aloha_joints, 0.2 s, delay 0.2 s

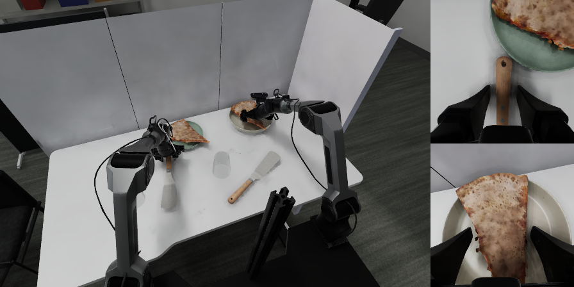R joints 2 131 -90 7 16 2, 562 -296 34, 62 5 -78, -9 -99 -13, 99. L joints -22 129 -95 5 44 -14, 461 133 19, 24 -5 -97, -18 -98 1, 42. Camera -201 155 822, 63 -22 -75, -33 -94 0
[-0.388, 2.246, -1.649, 0.081, 0.775, -0.242, 0.42, 0.036, 2.279, -1.564, 0.119, 0.281, 0.030, 0.99]

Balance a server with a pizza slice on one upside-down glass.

[-0.391, 2.244, -1.645, 0.096, 0.774, -0.253, 0.42, 0.038, 2.286, -1.558, 0.138, 0.278, 0.019, 1.00]
